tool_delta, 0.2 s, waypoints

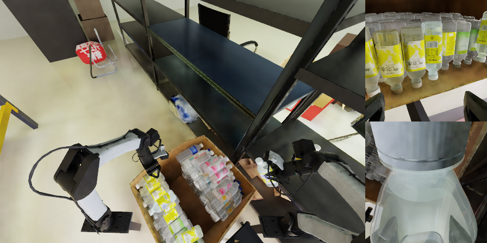R 393 686 240, -51 84 16, 45 10 88, 48. L -152 742 264, 22 93 -31, 55 -38 -74, 72. Camera 791, 0 78 62, 100 1 0

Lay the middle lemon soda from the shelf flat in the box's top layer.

R552453540522487491482 L500500500500500500501
